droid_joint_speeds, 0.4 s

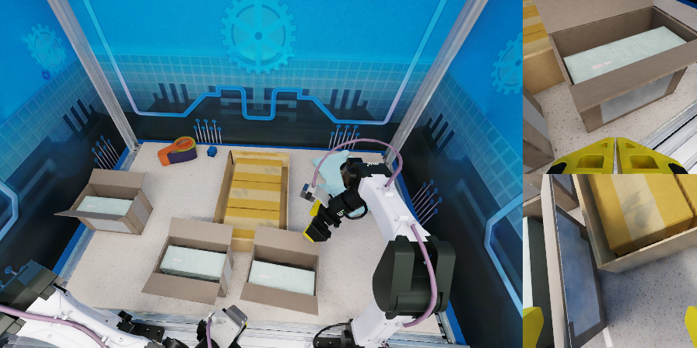R joints 1 97 84 -80 -39 -64, 290 -189 170, -8 62 -78, 90 -30 -33, 93. L joints -106 81 49 -32 -61 -60, 38 -12 155, 75 -50 -44, -56 -83 -2, 1. Camera -83 -67 818, 65 4 -76, 6 -100 0

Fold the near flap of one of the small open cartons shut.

[0.05, 0.02, -0.15, -0.03, 0.02, -0.15, 0.00, 0.09, 0.22, -0.03, 0.29, 0.08, 0.09, 0.99]
